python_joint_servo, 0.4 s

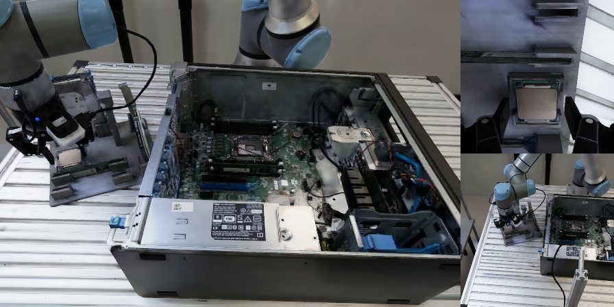R joints 29 -66 111 -134 -96 -83, 353 -425 29, -11 -4 -99, 37 -93 -1, 60. Camera 763 -112 477, -69 5 -72, 2 100 5
arm.servo_j([0.503, -1.159, 1.937, -2.333, -1.683, -1.443])
arm.gripper.move(0.060)

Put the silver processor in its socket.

arm.servo_j([0.504, -1.151, 1.942, -2.346, -1.682, -1.443])
